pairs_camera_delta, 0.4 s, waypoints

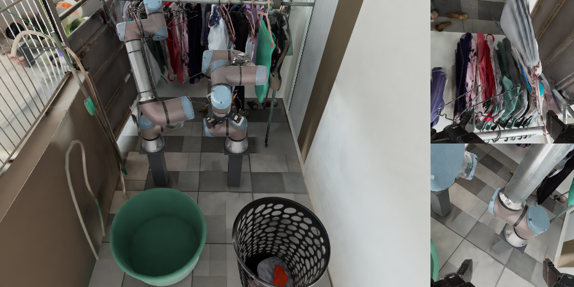R 31 -104 1313, 3 24 97, 84 -53 10, 88. L -330 -687 1499, -18 -20 96, -98 2 -18, 88. Camera 1696, 0 -71 -71

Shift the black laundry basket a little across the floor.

R: position x=+57 y=+167 z=-18 rotation rx=-14.4 ry=-12.9 rz=-24.2
